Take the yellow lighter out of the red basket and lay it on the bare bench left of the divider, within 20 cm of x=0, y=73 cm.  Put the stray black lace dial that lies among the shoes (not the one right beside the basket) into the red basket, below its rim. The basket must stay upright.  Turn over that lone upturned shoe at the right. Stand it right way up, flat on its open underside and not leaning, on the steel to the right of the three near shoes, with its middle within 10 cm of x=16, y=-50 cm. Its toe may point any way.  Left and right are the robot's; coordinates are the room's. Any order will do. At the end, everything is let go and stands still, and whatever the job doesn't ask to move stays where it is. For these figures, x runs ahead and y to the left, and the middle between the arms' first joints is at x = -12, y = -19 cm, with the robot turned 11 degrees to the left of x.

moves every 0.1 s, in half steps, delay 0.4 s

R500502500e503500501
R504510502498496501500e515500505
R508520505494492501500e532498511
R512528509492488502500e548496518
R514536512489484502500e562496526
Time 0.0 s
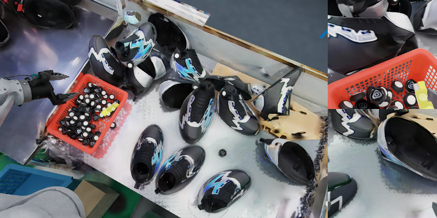C571 R602702228505558581600502492082e552633125 L413706349566561544558497419083e373640248

R520544514487482501500e572494534
R523550519486478499500e582494544
R526554524484476500500e590492556
R531554528481474500500e593492570
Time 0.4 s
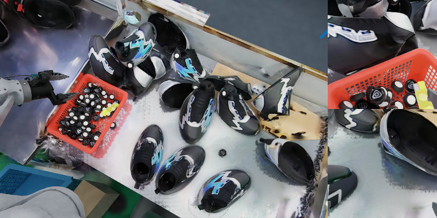C571 R605707229498563578600503499082e560632128 L413706349566561544558497419083e373640248

R534552533479472496500e594490581
R538550540478470495500e589490593
R540546546477468493500e586490607
R545538555477468488500e577490617
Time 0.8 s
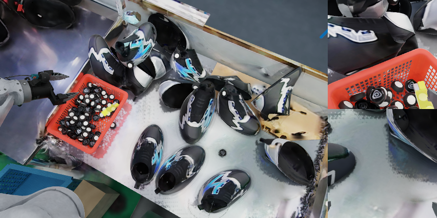C571 R610717233487571569599505514082e575631139 L413706349566561544558497419083e373640248

R545532564478466487500e567490626
R541526571480466486500e555492633
R539520579479468485500e540490637
R542500594483468480500e529488637
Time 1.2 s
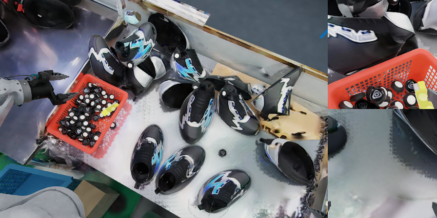C571 R619726241479582554594503533082e591629158 L413706349566561544558497419083e373640248

R538490606487468478500e513490634
R528488600485468479500e503492629
R519480605488470479500e493494623
R509478604490472480500e484494613
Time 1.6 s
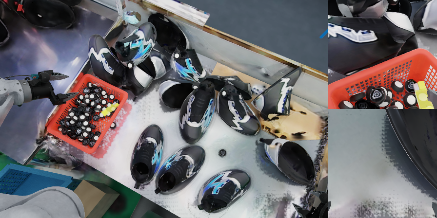C571 R628730255478590537585500553082e600627183 L413706349566561544558497419083e373640248

R502476597491474482500e478496602
R498474590495478484500e474496588
R495476580496482486500e474498574
R493478565497484488500e477498558
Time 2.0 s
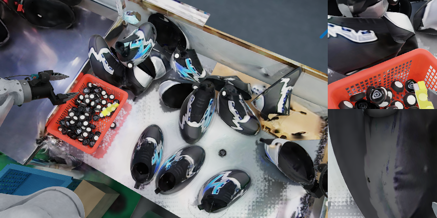C571 R633726274485596525573494568082e600626206 L413706349566561544558497419083e373640248

R491484550499488491500e481498542
R494490529499492494500e489500525
R498494513e495500510
R499498505
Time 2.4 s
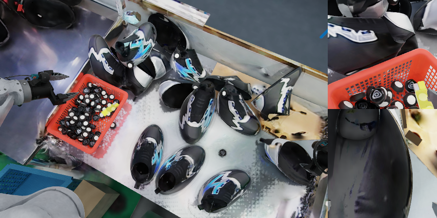C571 R632722290491597520562489577082e596625220 L413706349566561544558497419083e373640248

hold
hold
hold
hold
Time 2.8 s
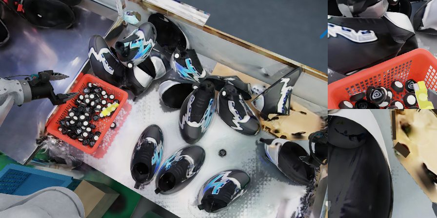C571 R632720293493598520559488580082e594625224 L413706349566561544558497419083e373640248

R501508502500502500463
R500518504500502500463
R499524505500502500476
R495524508500500500494
R495522508
R497522507
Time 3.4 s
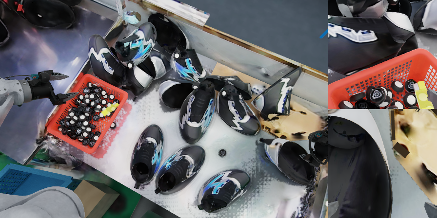C571 R632721293493598520560488579060e594626225 L413706349566561544558497419083e373640248

R497522507500502500500
R497524507
R497522507
R497522507
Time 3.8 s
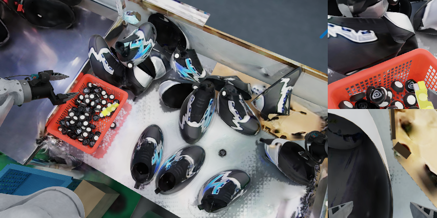C571 R632726295494598520560488579046e592630228 L413706349566561544558497419083e373640248

R497524507500502500500
R495524508
R495524508
R495522508
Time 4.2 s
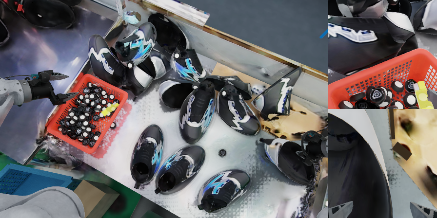C571 R632730295494598520561488578046e591633230 L413706349566561544558497419083e373640248

R496524505500502500500
R496524505
R498516504
R497506502
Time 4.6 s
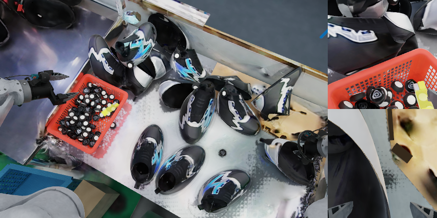C571 R631735297495598520562488578046e588639232 L413706349566561544558497419083e373640248

R497502502500500500460
R498500501500500500460
R502498499500502500468
R502498499500502500487
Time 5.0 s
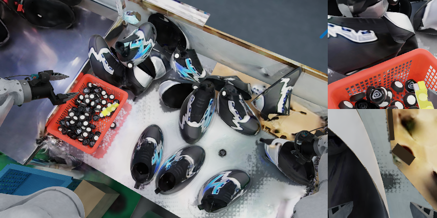C571 R631738298495598520562488577046e586643234 L413706349566561544558497419083e373640248

R503500501500500500489
R503500501500500500489
R498502501500500500490
hold
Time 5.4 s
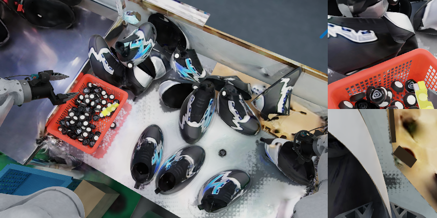C571 R631738298495598519563488577012e586643234 L413706349566561544558497419083e373640248

hold
R495490499
R493478497
R492474495
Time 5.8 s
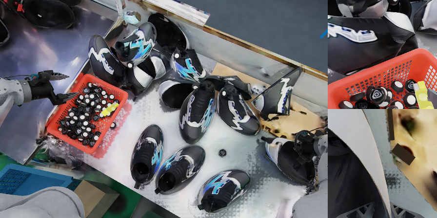C571 R631737297495598519563488577011e586642234 L413706349566561544558497419083e373640248

R497470495500500500492
R499468491500500500493
R500470493500500500493
R500470493
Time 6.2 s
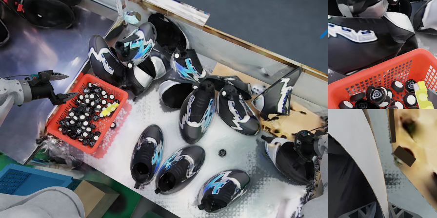C571 R630735297495598520562488577007e589637232 L413706349566561544558497419083e373640248

R498470492
R499470494
R500470493
R499470491
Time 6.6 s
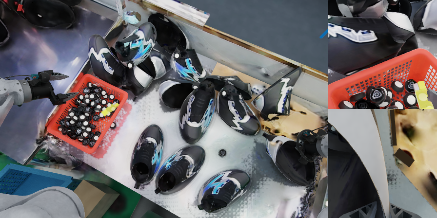C571 R629730296495598519562488577007e592631228 L413706349566561544558497419083e373640248

R499472491
R498472492
R498470492
R499472494
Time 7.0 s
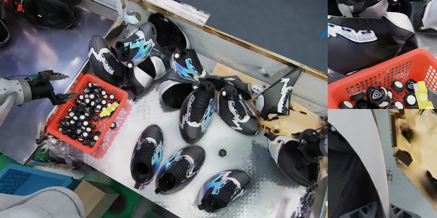C571 R628724295495598519562488577007e593626226 L413706349566561544558497419083e373640248

R501482495
R501494495
R501498495
R502498496
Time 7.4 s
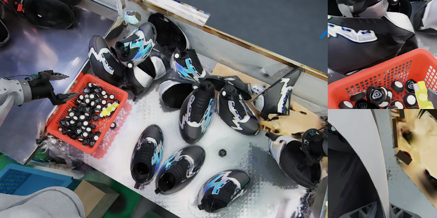C571 R628719294495598520562488577007e595622223 L413706349566561544558497419083e373640248

hold
hold
hold
hold
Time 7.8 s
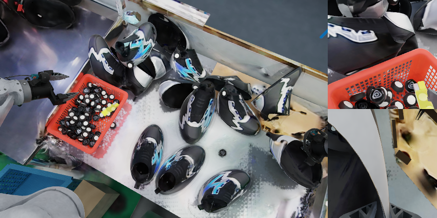C571 R628718294495598520562488577007e595621222 L413706349566561544558497419083e373640248

hold
R498498504503502501493e501498497
R490492515507502503493e501494497
R479482531513504506493e501490497
R469472549519508507493e499484498
R462462560522510510493e500478496
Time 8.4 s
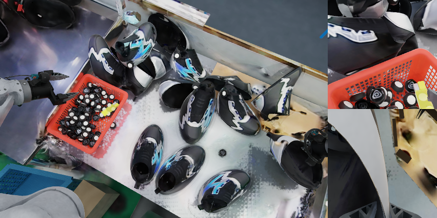C571 R628718294495598520563487577007e595620222 L413706349566561544558497419083e373640248

R457450568525512511493e499472494
R453440573529516513493e498466492
R448430573530520515493e498462489
R450424568528524516493e497460488
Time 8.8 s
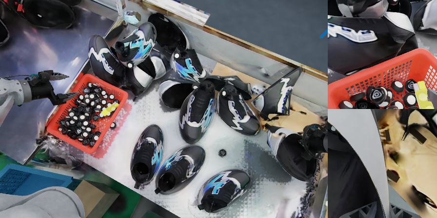C571 R622713303491594532568482571007e595617221 L413706349566561544558497419083e373640248

R449420563529526517493e496458486
R454420556526528519493e494456483
R459422541521532520493e493456481
R462424530519534519493e493454476
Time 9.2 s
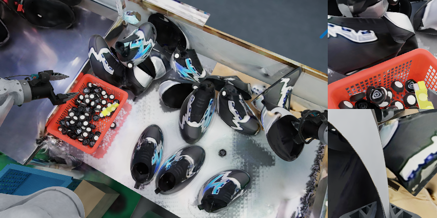C571 R613700318488584553580476555007e594611219 L413706349566561544558497419083e373640248

R464434515514536520493e492456475
R469444502508536521493e491458473
R469454488503536521493e491458473
R471464475498536520493e490460471
